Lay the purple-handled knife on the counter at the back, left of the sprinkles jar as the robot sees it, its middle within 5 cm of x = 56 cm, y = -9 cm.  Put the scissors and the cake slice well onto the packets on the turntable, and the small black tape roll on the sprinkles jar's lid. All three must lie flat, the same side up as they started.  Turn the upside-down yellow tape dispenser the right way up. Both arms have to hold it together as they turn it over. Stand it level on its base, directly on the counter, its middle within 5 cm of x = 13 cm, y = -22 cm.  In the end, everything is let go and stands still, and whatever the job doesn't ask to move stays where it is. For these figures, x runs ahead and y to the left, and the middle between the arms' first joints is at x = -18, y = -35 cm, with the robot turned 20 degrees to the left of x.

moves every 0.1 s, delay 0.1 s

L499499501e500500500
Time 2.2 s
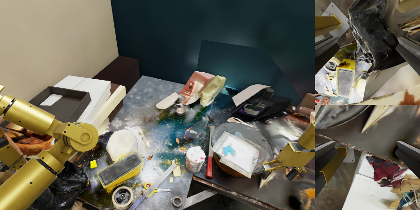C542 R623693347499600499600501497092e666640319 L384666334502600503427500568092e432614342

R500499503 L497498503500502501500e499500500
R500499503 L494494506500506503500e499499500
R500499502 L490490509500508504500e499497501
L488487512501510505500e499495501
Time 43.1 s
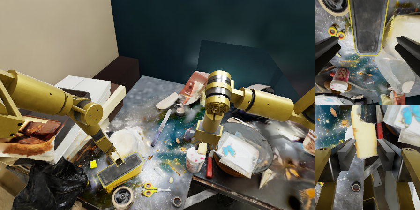C542 R557673374514595529590500456036e610586340 L456681364522596516441500581089e423536308

R601516508499525500500e576499497
R590516497499523500500e567500492
R570514491499518500500e553500490
R542508492498510500500e532500492
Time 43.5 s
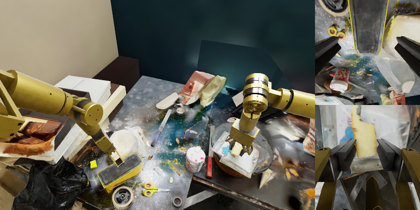C542 R594680372522595522570500429036e634586339 L456681364522596516441500581089e423536308

R517503497499504500500e513501497
R504501500
hold
hold
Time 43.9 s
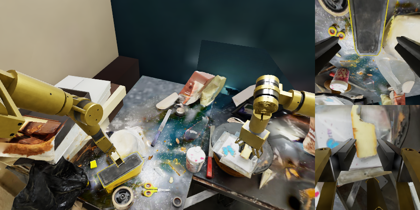C542 R598680371523595520568499427036e640586338 L456681364522596516441500581089e423536308

hold
R499504501
R498508502
R498510502
R498510502
R499509501
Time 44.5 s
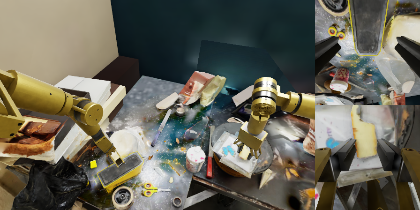C542 R597684372523595520568500427036e640587338 L456681364522596516441500581089e423536308

R499507500
R500505500
R500504500
R500503499
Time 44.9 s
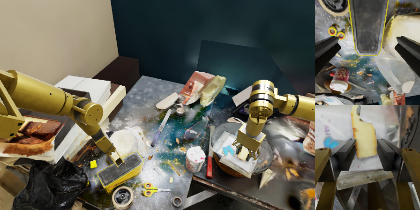C542 R597686373523595520568499427036e639589339 L456681364522596516441500581089e423536308

R500502499
R500501500500500500519
R500501500500500500519
R500500500500500500513
